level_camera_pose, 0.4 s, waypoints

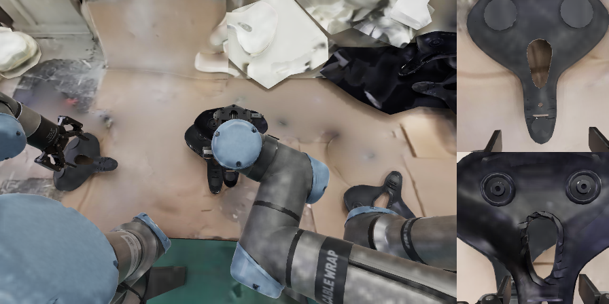R -12 580 280, -4 92 38, 100 6 -2, 70. L -470 597 301, 13 99 5, 21 -8 98, 86. Camera 753, -3 89 45, 100 3 0
R497645320496592538600506498070 L382649325513599505521492598086

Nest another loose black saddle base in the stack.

R495644320495592539600506497031 L383649325513599505521492597086
